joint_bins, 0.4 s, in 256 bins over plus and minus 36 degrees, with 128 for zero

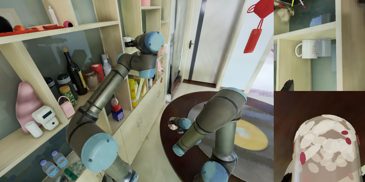R joints -42 -103 -151 23 66 27, 475 -146 88, 69 15 -71, -23 97 -1, 80. L joints -120 -80 -72 -46 146 -14, 431 159 828, 87 46 -17, -47 89 0, 87. Camera -338 -2 977, 82 19 -55, 17 -98 -9

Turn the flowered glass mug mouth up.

128 125 128 131 128 128 115 128 128 128 128 128 128 255
